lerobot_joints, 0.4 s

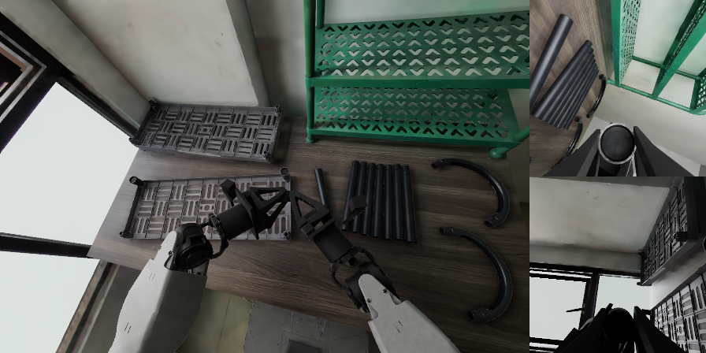R joints 4 -25 39 97 -102 -6 15, 477 52 177, 69 72 5, 8 0 -100, 23. L joints -19 9 -5 -110 116 32 -28, 475 82 177, 67 -68 -30, 41 0 91, 27. Camera 333 -2 623, 37 27 -89, 21 -96 -20
{"right_j1.pos": 3.6, "right_j2.pos": -25.2, "right_j3.pos": 39.2, "right_j4.pos": 97.5, "right_j5.pos": -102.1, "right_j6.pos": -5.6, "right_j7.pos": 15.3, "right_grip.pos": 26, "left_j1.pos": -18.5, "left_j2.pos": 9.3, "left_j3.pos": -4.7, "left_j4.pos": -109.6, "left_j5.pos": 116.1, "left_j6.pos": 31.7, "left_j7.pos": -28.0, "left_grip.pos": 30}

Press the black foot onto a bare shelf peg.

{"right_j1.pos": 3.6, "right_j2.pos": -25.2, "right_j3.pos": 39.3, "right_j4.pos": 97.3, "right_j5.pos": -102.1, "right_j6.pos": -5.5, "right_j7.pos": 15.5, "right_grip.pos": 51, "left_j1.pos": -18.5, "left_j2.pos": 9.1, "left_j3.pos": -4.7, "left_j4.pos": -109.6, "left_j5.pos": 115.9, "left_j6.pos": 31.7, "left_j7.pos": -28.0, "left_grip.pos": 0}
